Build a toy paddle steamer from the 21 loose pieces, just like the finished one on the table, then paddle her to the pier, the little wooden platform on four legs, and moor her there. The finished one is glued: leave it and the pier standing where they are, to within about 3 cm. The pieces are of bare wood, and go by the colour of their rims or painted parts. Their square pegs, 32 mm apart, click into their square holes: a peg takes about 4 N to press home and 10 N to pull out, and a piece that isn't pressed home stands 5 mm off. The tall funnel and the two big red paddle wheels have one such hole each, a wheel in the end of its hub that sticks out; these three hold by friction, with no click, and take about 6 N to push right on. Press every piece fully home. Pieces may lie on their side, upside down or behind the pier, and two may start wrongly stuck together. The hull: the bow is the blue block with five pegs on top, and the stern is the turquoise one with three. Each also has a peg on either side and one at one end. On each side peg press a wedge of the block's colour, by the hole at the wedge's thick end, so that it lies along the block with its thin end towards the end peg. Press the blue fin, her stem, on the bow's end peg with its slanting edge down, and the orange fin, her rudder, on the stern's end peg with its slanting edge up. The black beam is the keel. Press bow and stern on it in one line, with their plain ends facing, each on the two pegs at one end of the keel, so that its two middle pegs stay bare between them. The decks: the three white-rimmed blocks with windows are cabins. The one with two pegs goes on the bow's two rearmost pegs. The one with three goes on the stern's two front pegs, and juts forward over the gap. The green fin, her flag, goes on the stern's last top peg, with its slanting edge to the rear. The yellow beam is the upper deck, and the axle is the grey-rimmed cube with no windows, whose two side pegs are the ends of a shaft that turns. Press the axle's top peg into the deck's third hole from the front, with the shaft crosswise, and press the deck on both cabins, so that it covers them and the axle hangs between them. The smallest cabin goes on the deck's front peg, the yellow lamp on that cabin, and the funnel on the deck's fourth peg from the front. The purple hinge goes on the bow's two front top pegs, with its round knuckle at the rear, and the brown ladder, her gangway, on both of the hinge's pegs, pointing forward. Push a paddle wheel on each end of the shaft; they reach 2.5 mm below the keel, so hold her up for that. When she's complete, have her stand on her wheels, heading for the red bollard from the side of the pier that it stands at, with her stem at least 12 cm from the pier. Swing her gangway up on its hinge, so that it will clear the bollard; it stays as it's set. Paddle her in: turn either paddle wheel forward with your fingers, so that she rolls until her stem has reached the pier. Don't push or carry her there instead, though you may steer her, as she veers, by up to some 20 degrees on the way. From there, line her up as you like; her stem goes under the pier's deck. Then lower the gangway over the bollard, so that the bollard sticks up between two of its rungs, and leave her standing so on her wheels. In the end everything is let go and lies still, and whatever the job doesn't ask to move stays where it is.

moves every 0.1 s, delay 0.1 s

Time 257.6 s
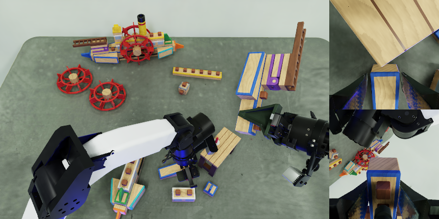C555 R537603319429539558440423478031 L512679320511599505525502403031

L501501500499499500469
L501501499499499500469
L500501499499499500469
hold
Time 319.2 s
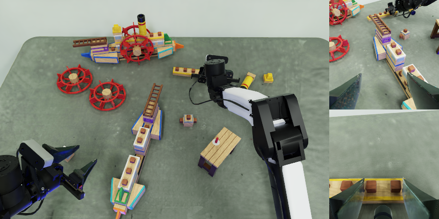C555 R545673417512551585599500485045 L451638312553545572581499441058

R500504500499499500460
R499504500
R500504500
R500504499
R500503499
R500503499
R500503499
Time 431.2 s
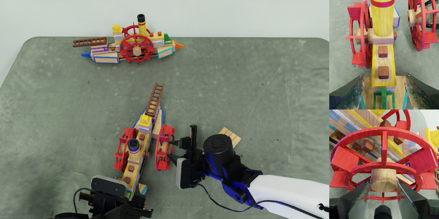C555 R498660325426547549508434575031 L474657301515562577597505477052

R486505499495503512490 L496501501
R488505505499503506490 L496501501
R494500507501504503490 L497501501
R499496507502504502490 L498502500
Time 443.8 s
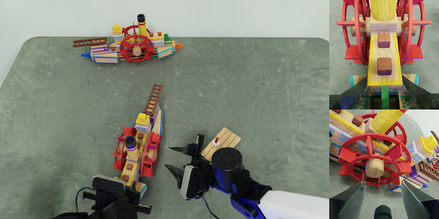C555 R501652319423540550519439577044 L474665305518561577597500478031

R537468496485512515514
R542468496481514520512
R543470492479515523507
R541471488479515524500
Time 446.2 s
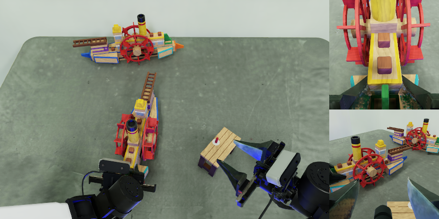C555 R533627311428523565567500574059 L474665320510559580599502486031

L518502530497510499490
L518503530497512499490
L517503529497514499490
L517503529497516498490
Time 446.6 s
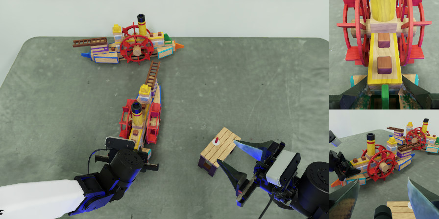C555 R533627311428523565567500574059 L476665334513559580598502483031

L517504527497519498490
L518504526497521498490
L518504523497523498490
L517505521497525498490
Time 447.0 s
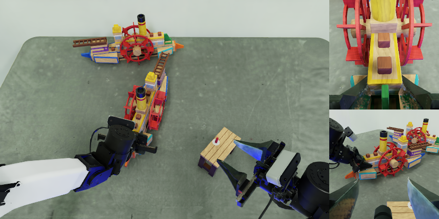C555 R533627311428523565567500574059 L476665347522559577596502471031

L516505518497528498490
L516505516497531498490
L516505507496529498490
L516505499496526498490
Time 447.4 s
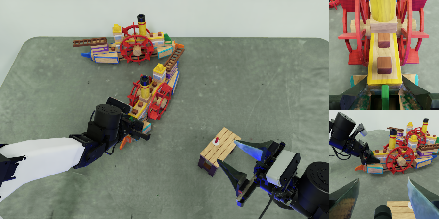C555 R533627311428523565567500574059 L475665357535560572589503454031

L516505494496525497490
L517506494496525496490
L516506492496525496490
L515506490495525496490
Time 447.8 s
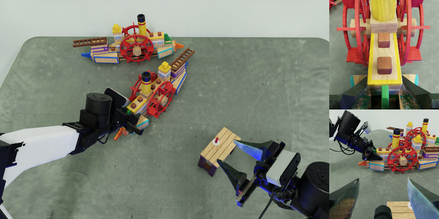C555 R533627311428523565567500574059 L474665362545560566580504441031

L513506489495525496490
L513506488495525496490
L513506486495525495490
L512506484494525495490
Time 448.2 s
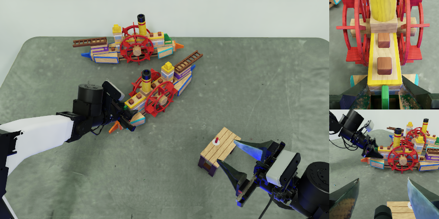C555 R533627311428523565567500574059 L472665366555561557569505428031

L510506484494525495490
L508506484494524495490
L504506484494528494490
L499506485494531494490
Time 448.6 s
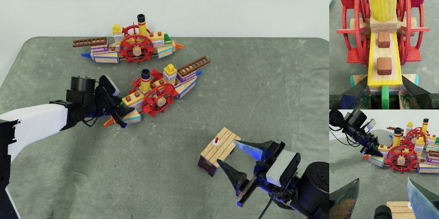C555 R533627311428523565567500574059 L468665368563562546555506417031

L494506484493532493490
L491506483493531494490
L488505483493528493490
L486505484493526493490
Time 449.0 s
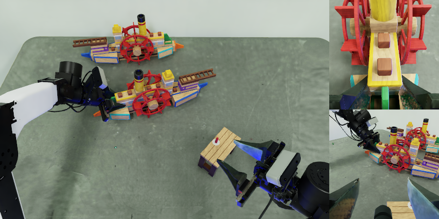C555 R533627311428523565567500574059 L460665371573564525528506404031

L483505485493523493490
L482505485493521493490
L484505485493517493490
L487505485492514493490
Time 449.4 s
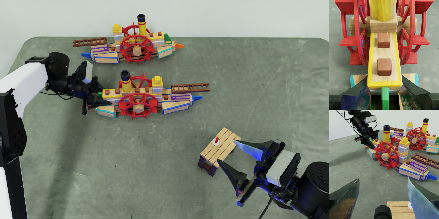C555 R533627311428523565567500574059 L449665373577564509507505400031

L495505485492510493490
L500505484492507493490
L505504486494504494490
L507503488495503494490
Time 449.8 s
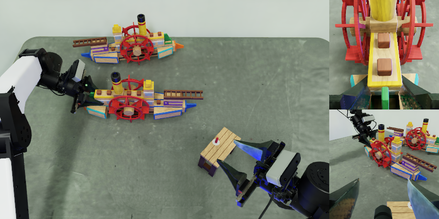C555 R533627311428523565567500574059 L445665373578563503501503400031

L509504488494502495490
L509503488494502495490
L509503488494502495490
L509504488494502495490
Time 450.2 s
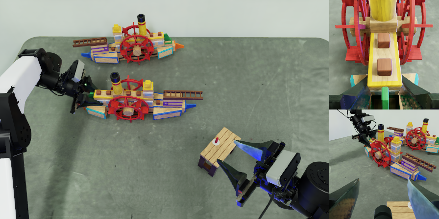C555 R533627311428523565567500574059 L445665372578563502500503400031

L508502491495502495490
L505501496498501496490
L502500498
hold
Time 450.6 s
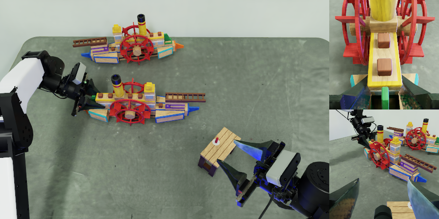C555 R533627311428523565567500574059 L447666370580559498498499400031

hold
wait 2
L500499500499500500521
L500499500499500500521
L501498501500499499517
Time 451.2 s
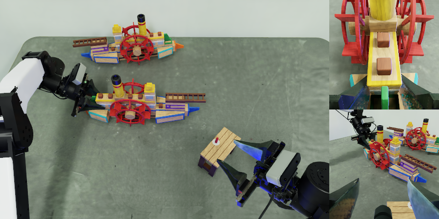C555 R533627311428523565567500574059 L447667368579561496497496400048

L502497505502499498500
L502496505503499498500
L502495504502499498500
L501497503
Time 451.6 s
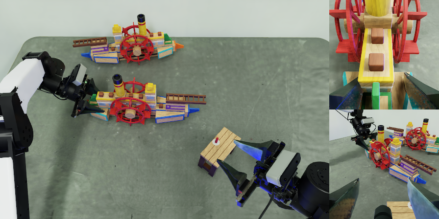C555 R533627311428523565567500574059 L447667369580560497498498400050

R499497505490502504500 L496484503
R498493511481503508500 L492471502
R496492518471505513500 L492461498500499500500
R495494520465505515500 L494459494499498501500
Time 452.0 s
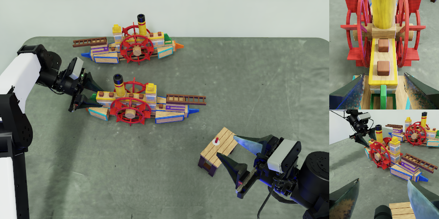C555 R532625314428528564569515571059 L446660371580560499499499400050

R494496523461507517495 L502456489500495503509
R494498525459508518495 L509454486501492505509
R495501528458510518492 L515455482503489505506
R495503529458511518495 L517459480504487505500
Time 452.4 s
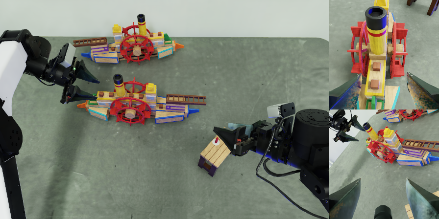C555 R530622327428544554568562541054 L448641365577564506507501400059

R495506529459512517500 L515463477505486503500
R496508530459513517500 L514465475506485502500
R497512531459514516500 L512470471506484499500
R497515531458515515500 L512471469506484497500
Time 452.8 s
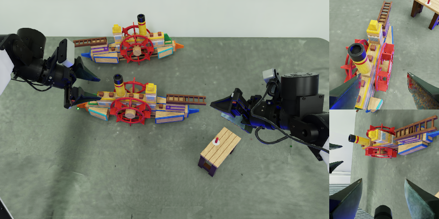C555 R529625340427554542556583491051 L454628353572566523524507403059

R498519531458515514500 L510476467507484495500
R499521531458516514500 L509479466507485494500
R500526529459517513500 L507483465507485492500
R501528528459518513500 L506486464508485490500
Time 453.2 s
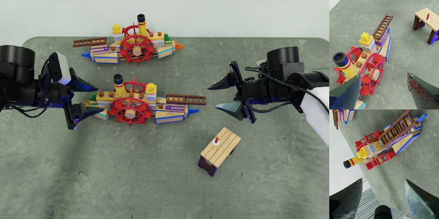C555 R529630351425559530538575447051 L458622340570560538540511409059

R502531527458518512500 L505491464508485487500
R502533526458518511500 L503493465508486485500
R502534520461517509500 L502496467508487483500
R501533516464516508500 L501499468508489482500
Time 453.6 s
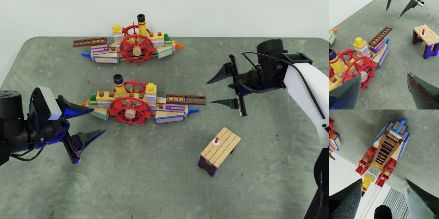C555 R530643364423562517511539408051 L460622322571543556558510419059

R497528511473512506500 L500501473507490482500
R492526507480508505500 L499502476507492482500
R493516502488504503500 L499502482506494484500
R495508499494501502500 L499500486506495486500
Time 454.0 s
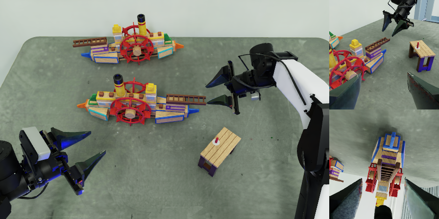C555 R529651368422562511497515401051 L461626312572525565566501425059

R497503497497500501500 L498496493505497492500
R498503497497500501500 L498493499504498496500
R498504497497500501500 L499493501503499498500
R498503497 L499494500503499499500
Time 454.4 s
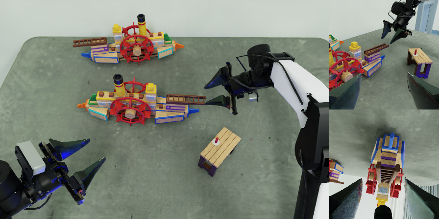C555 R528651368422561511497514401051 L461627310572519567568498427059

R498503498 L499494500503499500500
R499503498 L499495500503499500500
R500503499 L499496501
L499497501
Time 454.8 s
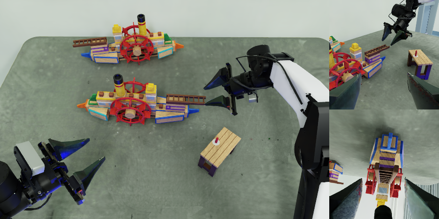C555 R528651368421561510497513401051 L460626310572518567569499427059

L500498500
hold
hold
hold
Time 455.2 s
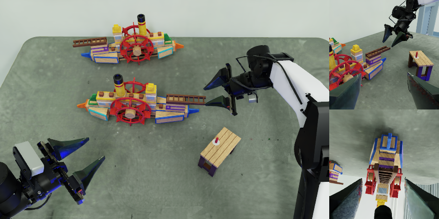C555 R528652368421561510497512401051 L460625310572517568569500427059

hold
R493503500501501501500
R487506499501502501500
R484506502
R485504505503501500500
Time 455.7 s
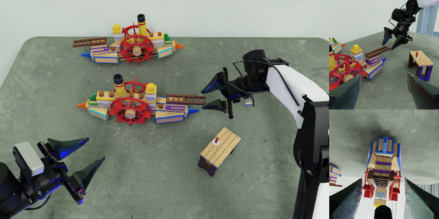C555 R524655367421560510496511401051 L460625310572517568569500427059

R490505506
R493506505
R497504504501501499460
R500503503501501499460
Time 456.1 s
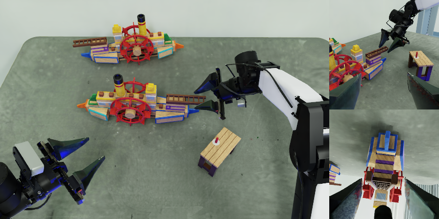C555 R520656367420559511496512401038 L460625310572517568569500427059

R501501503501501499462
R501501502501501499469
R501501502501501499469
R502501503501501499469
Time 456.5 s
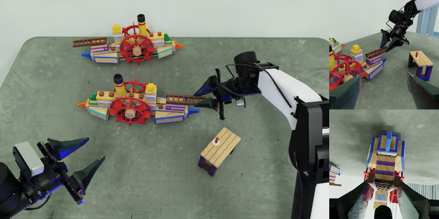C555 R520657367420559511496512401032 L460625310572517568569500427059

R502500503
R501500502
R501500502
R501500502
R501500502
R501500502
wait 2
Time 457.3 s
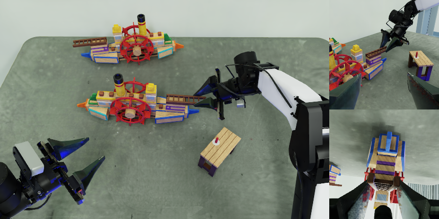C555 R520656368420559511495512401032 L460625310572517568569500427059

hold
R498499501500500498490
R495497500500500497490
R488494500499500493490
R482491498498500489490
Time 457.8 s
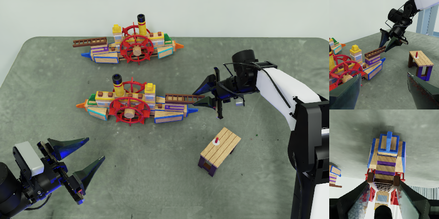C555 R519656368424563512496514401032 L460625310572517568569500427059

R478490493497504486490
R476491487496507486490
R476490483496511485490
R475489481495512485490
